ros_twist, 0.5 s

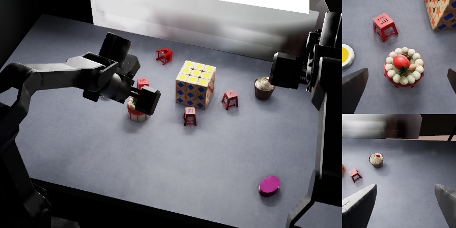R 351 -259 276, 77 -2 -63, -4 -100 -1, 61. L 393 153 89, 61 -16 -78, -24 -97 0, 86. Camera -351 -138 840, 67 17 -72, 25 -97 0

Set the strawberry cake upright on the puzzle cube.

right_twist: {linear: {x: 0.000, y: 0.000, z: 0.000}, angular: {x: 0.00, y: 0.00, z: 0.00}}
right_gripper: {position: 0.061}
left_twist: {linear: {x: 0.012, y: 0.000, z: -0.032}, angular: {x: 0.00, y: 0.00, z: 0.00}}
left_gripper: {position: 0.086}
